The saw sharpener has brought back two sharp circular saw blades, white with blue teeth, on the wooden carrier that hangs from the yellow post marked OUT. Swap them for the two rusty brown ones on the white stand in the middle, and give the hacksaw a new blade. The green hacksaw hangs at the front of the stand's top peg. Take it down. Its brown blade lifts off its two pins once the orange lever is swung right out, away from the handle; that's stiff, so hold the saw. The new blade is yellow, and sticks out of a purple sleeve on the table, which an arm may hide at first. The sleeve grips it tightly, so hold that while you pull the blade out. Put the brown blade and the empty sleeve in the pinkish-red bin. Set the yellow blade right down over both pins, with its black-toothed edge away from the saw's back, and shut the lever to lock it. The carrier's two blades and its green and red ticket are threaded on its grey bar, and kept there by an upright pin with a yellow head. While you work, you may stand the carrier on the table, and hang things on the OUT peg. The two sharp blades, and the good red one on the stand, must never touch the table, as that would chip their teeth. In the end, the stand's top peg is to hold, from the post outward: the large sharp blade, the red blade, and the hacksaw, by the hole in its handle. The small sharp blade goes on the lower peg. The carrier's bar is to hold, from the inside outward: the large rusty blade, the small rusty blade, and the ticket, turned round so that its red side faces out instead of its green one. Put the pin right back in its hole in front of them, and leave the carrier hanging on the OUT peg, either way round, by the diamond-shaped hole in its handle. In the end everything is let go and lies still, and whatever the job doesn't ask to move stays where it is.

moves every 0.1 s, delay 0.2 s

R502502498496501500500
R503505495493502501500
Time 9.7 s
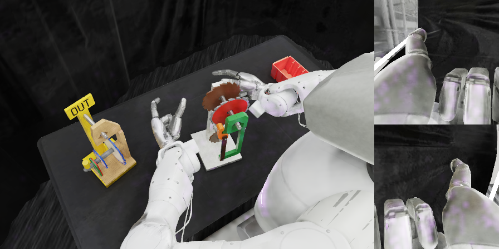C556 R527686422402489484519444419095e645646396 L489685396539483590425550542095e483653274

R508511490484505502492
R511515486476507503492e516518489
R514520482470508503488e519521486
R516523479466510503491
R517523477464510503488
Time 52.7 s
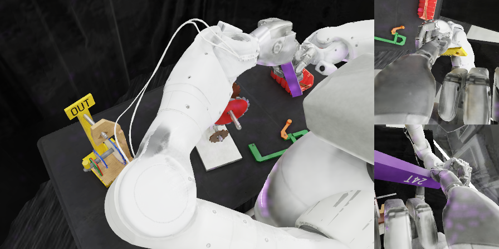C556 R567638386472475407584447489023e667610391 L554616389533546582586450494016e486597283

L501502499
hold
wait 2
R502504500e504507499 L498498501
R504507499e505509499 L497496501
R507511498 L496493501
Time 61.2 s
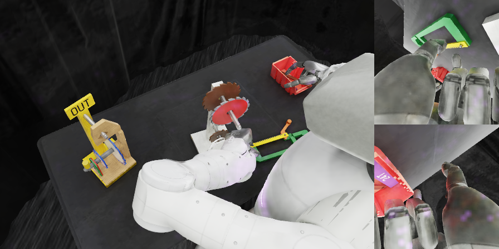C556 R600714442442581505484494402071e673619389 L553719372548587513466504594022e485635295

R507521447504474488508 L446482474499498492500
R508519453503477490500 L445482478499497492500
R508516459502480491500 L444481480500497493500
R508513468502484493500 L442480483500497494500
R507510475501487495500 L442481485500497495500
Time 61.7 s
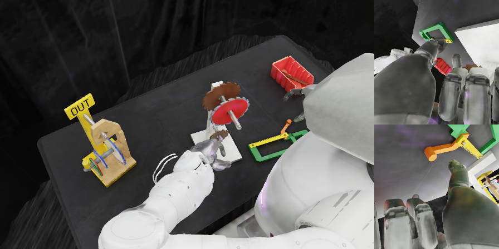C556 R603724414462592489531501405084e675617387 L525709358560579513465512593022e477628268

R504507483501491497500e503502498 L442481486500497496500
R503504490501495498500e503502498 L443480487500496497500
R502502495 L443480488500495497500
L443481488500494498500
L443481488500493499500
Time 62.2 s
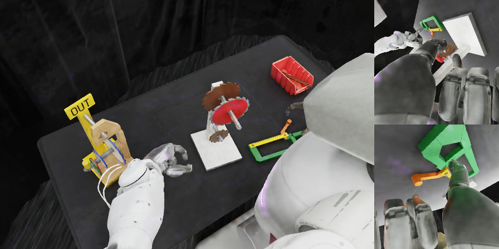C556 R606728406470594485544500410084e676617387 L493699350565574516460515590022e478624252

L443480489500493498500
L443480489501491498500
L443481489502490498500
L443483489503488498500
L443484490505486498500
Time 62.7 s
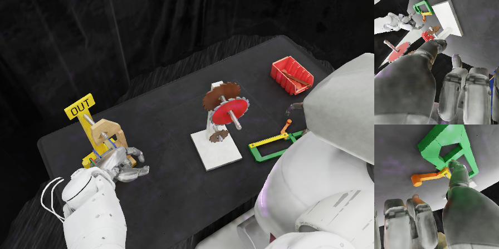C556 R606728406470594485544500410084e676617387 L461689343564572527447516583022e479624248

L446490491507484499500
L449496493508483500500
L457503497508483500500
L466508501508483501500e500514500
L474513504507483501500e501515498
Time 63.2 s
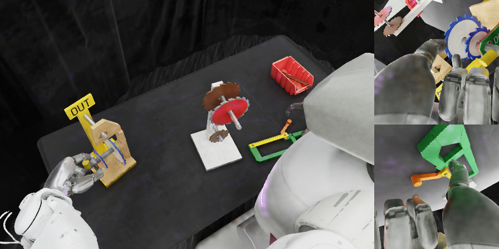C556 R606728406470594485544500410084e676617387 L433684339553565555424507565022e479626248

L479517505505483501500
L487512505503488501500
L493508504502493500500
L497504502501497500500
hold
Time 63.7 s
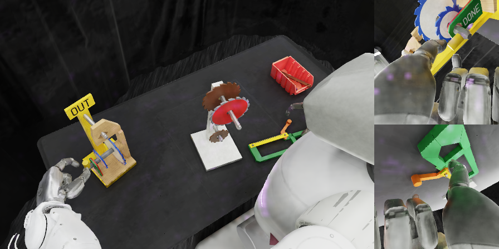C556 R606728406470594485544500410084e675617387 L423690341535560572410500544022e479631249

hold
hold
R500506500 L502504505
R500512499 L504508510
R501513499 L505509512501500500500
R501512500 L505508511
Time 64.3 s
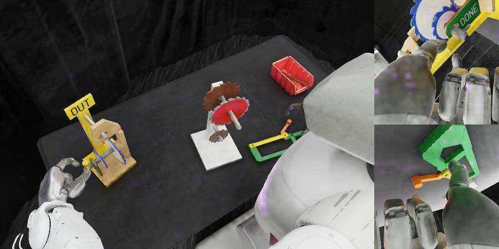C556 R606730406469594485544500410084e673618389 L424692343535560572410500543022e479632250

R499508499500500500485 L503505506501500500477
R498504499500500500485 L500501501500500500477
R502502498500506500478e507504496 L500500500500500500487
R505500496500511500485e512504492 L500500500500500500487
R506499494499512499482 L500495500500500500487e501503494
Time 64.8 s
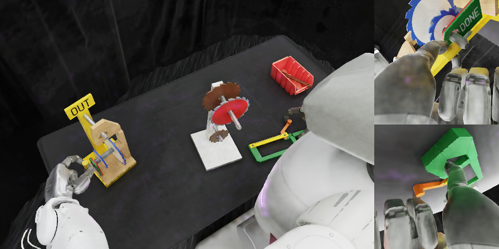C556 R605734405469594487541501409061e670620391 L425694346535559573410499543016e478633252

R504498493500512500487 L500491500e502502491
R503499494500510500488 L500488499
R502500494500508500492 L500484500
R501500497500504500492e508505495 L500483498499500501490
R500500499500501500493e510504493 L501484497498501502490
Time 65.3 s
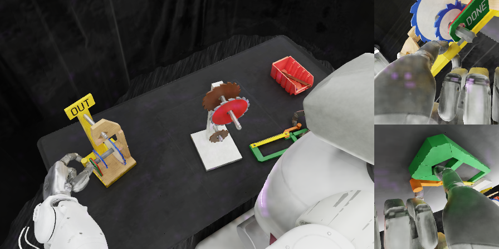C556 R608733402467594493521500402035e673622389 L425689346535559573410500543016e479632249

R501500500500500500493 L504492491494505508490
R500501500499500500493 L507499485490508513490
L510510480486509516490
L513520476483511519490
L511533478482511522490
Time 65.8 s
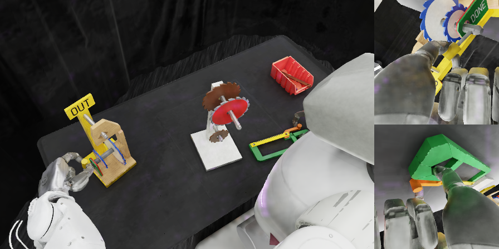C556 R607733402467594493521500402035e675623387 L429687340530576558416492554016e480629243

Re506502496 L509544480482510524490
Re506503495 L504552482481510524490
L499556483481510524490
L498553484479512524490
L496550484477512524490
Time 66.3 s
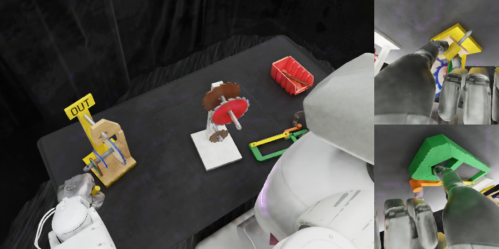C556 R607733402467594493521500402035e676624387 L432712328498597522436482575016e481629242

L494536487477513524490
L494524488477513523490
L493513492481511521490
R501500500500500500504 L493506495485510519490
L494502498491507513490
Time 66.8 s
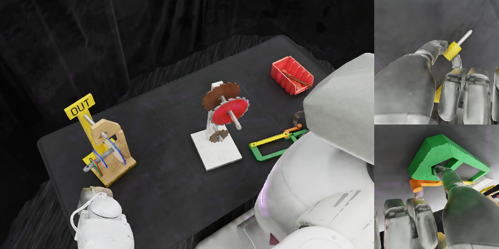C556 R607733402467594493521500402035e676624387 L428730320456589486461496592016e478630250

L497501499495504507490
Re505503496 L498500500498502504490
Re505503496 L499500501
hold
hold
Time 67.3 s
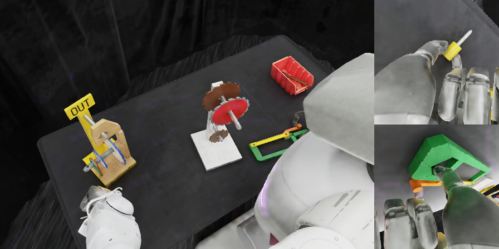C556 R607733402467594493521500402035e677624386 L427731320443580481469500595016e478630254

hold
hold
hold
hold
hold
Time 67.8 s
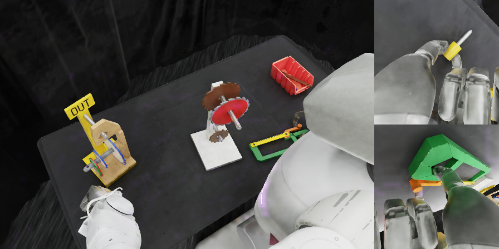C556 R607733402467594493521500402035e678624386 L426731320443580481469500595016e478630254

R500500500500500500514 L500504500
R500500500500500500513 L500509500
R500500500500500500506 L501508500
L501506500
R499494501 L500504500
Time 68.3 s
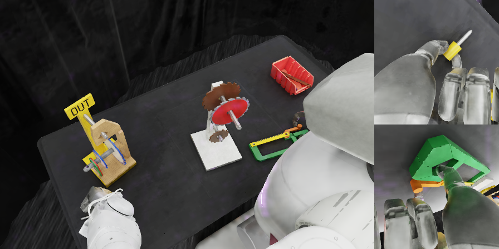C556 R608734402467594493521500402043e678624385 L427733320443580481469500595016e478631255

R499488501 L500503500
R496486500500500502500 L500499500500500500514e499495505
R492486500499500503500 L500497500500500500514e499494504
R481491499497500507500 L499496502500500500511
R471495498496501511500
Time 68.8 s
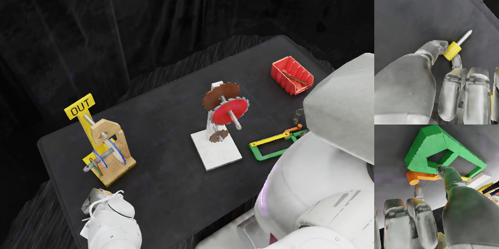C556 R606728402465593492521499402043e679624384 L426734320443580481469500595024e477630256

R458496496494501515491 L502495501
R449497494493501518491 L504489501
R445496491492501520491 L507486501501497498500
R443494490490501521495e476529510 L509486502503495496500
R443490489489501524491e482534503 L513493503506488490500
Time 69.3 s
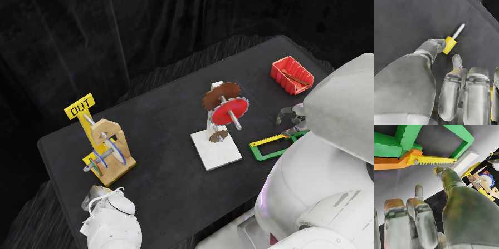C556 R583726399439577482519493402033e669630390 L428730320445581481467500594025e478629255

R444486487487502527492 L517500503508482485500
R448481486487502528492 L521502504509478481500
R450477484487502529495 L524502505511474478500
R457479485487502526500 L523502508511473477500
R463482486488503524500e488543480 L522503510510474476500
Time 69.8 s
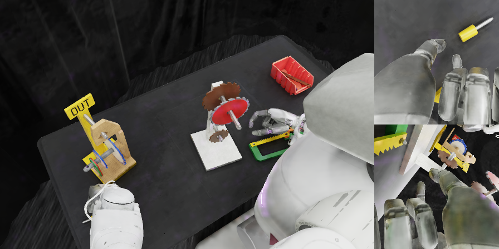C556 R553716393409531472523479405017e659649390 L439729323479596482436500577025e478629251

R470486489491503519500e493541476 L521501512510475476500
R477491491492502515500 L520500512510475475500
R485494494495501510500 L517500513509475475500
R491496496497501506500 L516499513509475475500
R495498498499500503500 L514497514510475474496
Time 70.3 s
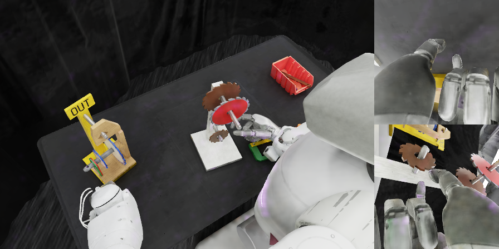C556 R539709387404496473527471408017e654667381 L450729330530595504412526539025e479632250

L510496512510475475500
Re506507489 L508495512510476475500
Re507509486 L506495512510475474500
L504494510510475474500
L500493508510475475500
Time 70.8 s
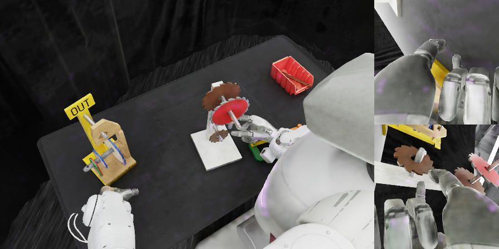C556 R538709387404493474527471408017e654672376 L455726338560567544423564507023e479635250

L498493507510475475500
Re507510484 L498493507509476474500
Re508511483 L497493505509477473500
L496493504509477473500
L496493503509477472500
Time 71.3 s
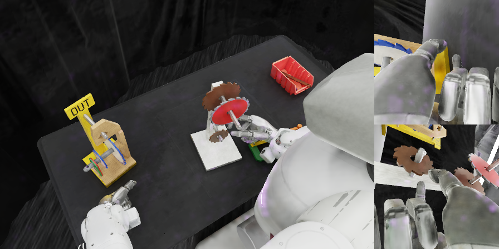C556 R538709387404493474527471408017e656674373 L455722342553525581464593494023e480639248

L496492503509478472500
Re506508485 L496492502509479472495
Re505509485 L496493502510480471495
L495493502510481470500
L495493502510481470500
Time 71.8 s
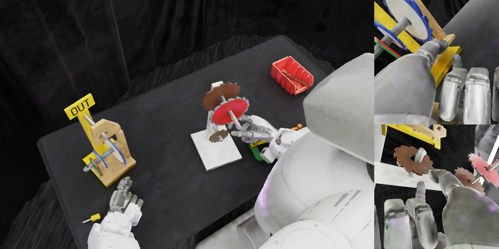C556 R538709387404493474527471408017e657676370 L452717344517488598519598509017e481642246

L495492502511482470500
Re504507487 L495493501511483470500
Re503507487 L492494500511483469500
L489494499511483469500
L488495499512484469500
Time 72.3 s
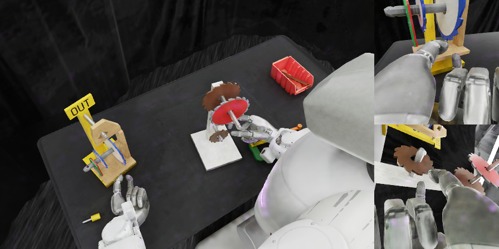C556 R538709387404493474527471408017e658677367 L448713345470471591561567542017e482645245

L486496499512484469500
L484499500510485469500
Re502506488 L482502501510486468500
Re502506488 L483503501508488473500
L485504501506491477500
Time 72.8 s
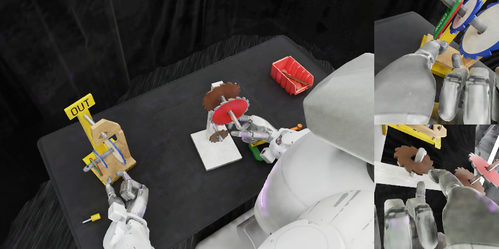C556 R538709387404493473528472408017e658678366 L439712344430484570568513572017e483648245

L490503500504494484500
L495503500502496491500
L497501500501498496500
Re501504493 Le503505497
Re501503493 Le503505497
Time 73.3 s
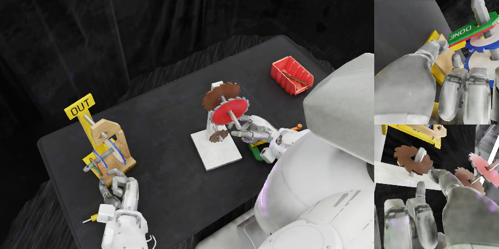C556 R538709387404493474527471408017e658679364 L434714344421499561561491579017e484651245

L501502499
hold
hold
hold
hold
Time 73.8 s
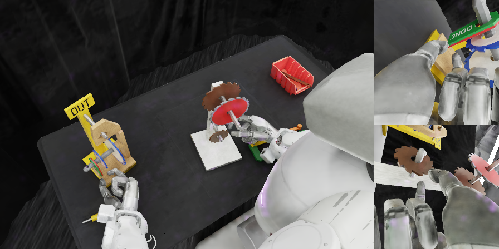C556 R538709387404493474527471408017e658680362 L434714344421499561561491579017e485652244

hold
hold
R494499499 L496500503
R487499497 L493500506
R486499497 L489499510
R487499497 L485499512501500500500e504515510
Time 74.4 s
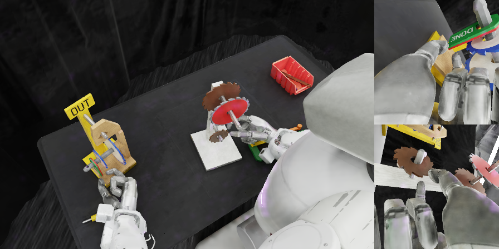C556 R535708386404493473528471408017e657680362 L433714345421499561561491579017e485653245

R493499499500500500484 L489499511e506516507
R499499500500500500484 L495503506
Re500503493 L498501503500500500484
R500500501e500504492 L500499501500500500484
R500498498 Le505508497
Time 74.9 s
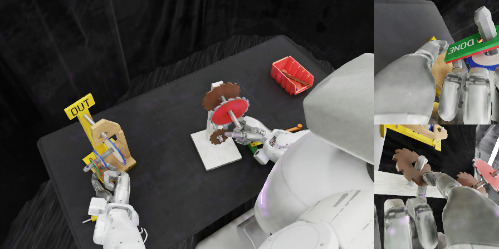C556 R532708386404493473528472408000e654682362 L427714349421499561561491579004e486657248

R501495496 L499500500e506510497
R505497489 L501502500
R508500482 L501498501
R512500485501499499500 L497500495
R516500490503498499500 L492501491
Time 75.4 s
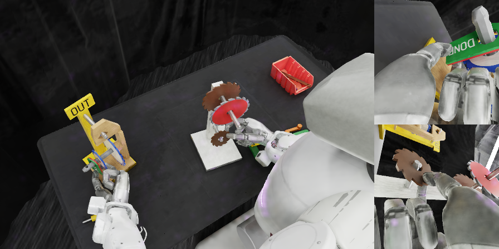C556 R534707380404493473528471408000e658681360 L427712350421498561561490579004e488659248

R526502499503497498500 L488501487e506507495
R534503507502496496500 L485501483e506508494
R529499519500498498500 L487505482499501500499
R522494528498501500500 L487503483499501501499
R513488539498502501500 L496503486496502507499
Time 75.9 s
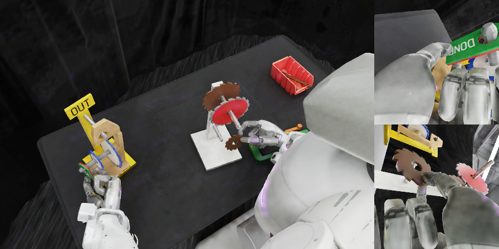C556 R547707382405497468531472409000e667676362 L420712343421498561561490579004e489660245

R505484547499503503500 L505506488494503513499
R503486543500503502500e497500504 L510507484490504521499
R504490535 L515510480487506528499
R503494523500501501500 L515508481486507529499
R502495514 L516508484487507528499
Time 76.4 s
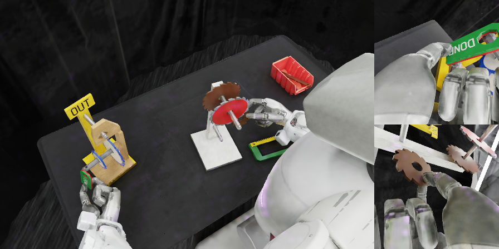C556 R551701404404494472528471409000e669672365 L422712335429482568564522573004e490659241

R501497506 L520506493487509527499
L525504503487512525499
L528502509487514527499
Re500506492 L531501512487515530499
Re500506491 L534502520489515530499
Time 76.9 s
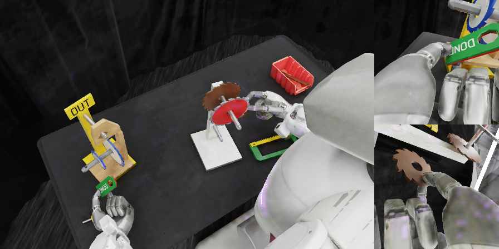C556 R551699407404493473528471408000e668672366 L435714335459470586553569550004e489654237

L536502527491514530499
L539502532493515531499
L541502534493516532499
L543500537496516532499
L544499539498516533499
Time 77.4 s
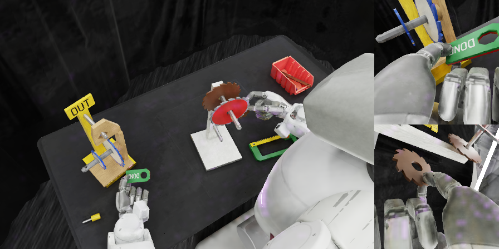C556 R552699407404493473528471408000e668673365 L457715350504475597513596524004e488655241

L544499536500516533499
Re499505493 L542498532502516532499
Re499505493 L540498528503516532499
L540497526504516532499
L536497521505516531499
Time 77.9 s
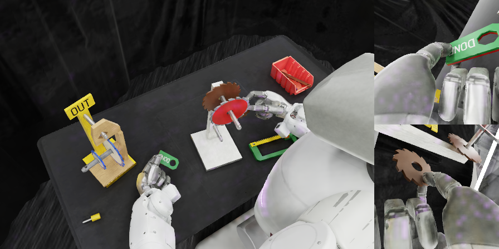C556 R551699407404493473528471408000e668674363 L481715368546492588462588528004e487659250

L533496516506516531499
L530497510508517531499
L528497506509518531499
L526498504509518531499
Re499504494 L526498502510518530499
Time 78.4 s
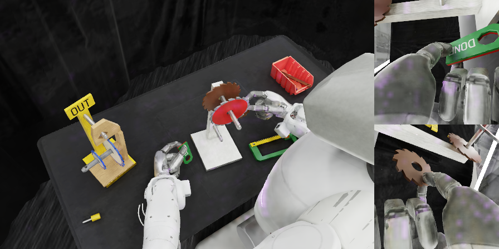C556 R552699407404493473528471408000e668674363 L499715375570520568433551554004e486660257

Re499504493 L523498496512520529499
L520499491513521528499
L519500489512521527499
L519500489512521527499
L519501485514523525499
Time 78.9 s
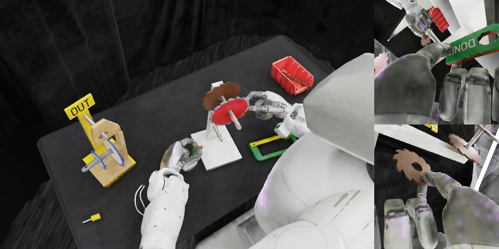C556 R551699407404493473528471408000e668675361 L511716371573551546446503584004e484657261

L518502481514525524499
L518503479514525523499
L519502478514526522499
L519504478514528521499
Re499504494 L518504478514528520499
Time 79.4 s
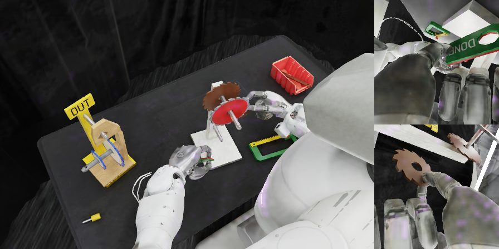C556 R552699407404493473528471408000e667675361 L521718360561574528497467594004e482651263

Re499504494 L520505478513530518499e489465531
L520506478512532517499e489446553
L518505477513536520499e495450551
L518505475513538521499e501466537
L520505481509535516499
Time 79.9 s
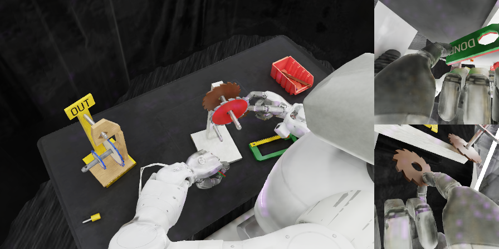C556 R551699407404493473528471408000e667676360 L530722347544589514558460571004e479638275

L522508484506534514499
L522508485504535514499
L521508485503535514499e522479549
L520507488503530511499
L519506491502525508499
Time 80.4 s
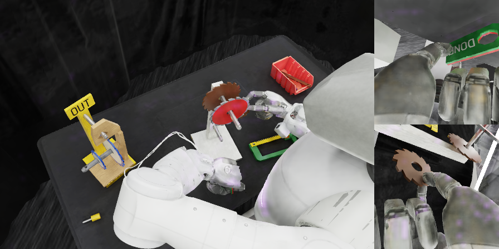C556 R552699407404493473528471408000e667676359 L537727337519598501597481517004e484624295

Re499503495 L515504493501518505499e520489528
Re499504494 L512502496501512502499e519488524
L511500499501507500499
L510500500501504498499
L509500501501502498499
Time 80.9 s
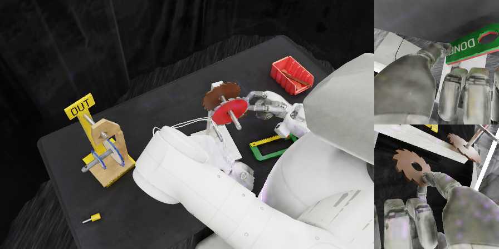C556 R551699407404493473528471408000e667677358 L540729333507600499599492492004e492618309

L509500500501502498499
L510500500501503498499
L510500501501503498499
L506500500
L503500500
